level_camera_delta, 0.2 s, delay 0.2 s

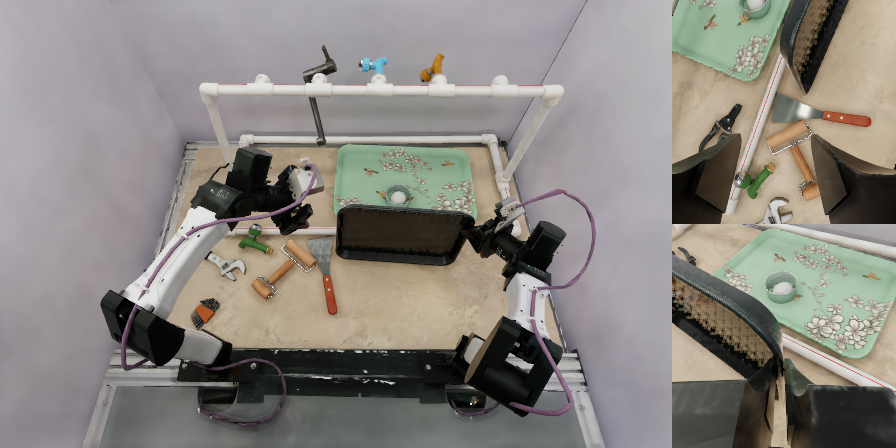R 325 827 470, -52 26 82, 85 10 51, 7. L -94 726 473, 68 64 36, 34 16 -93, 68. Camera 998, -2 86 51, 100 2 0

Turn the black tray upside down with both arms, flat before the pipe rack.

R499470502523494497493 L533507486490519507499
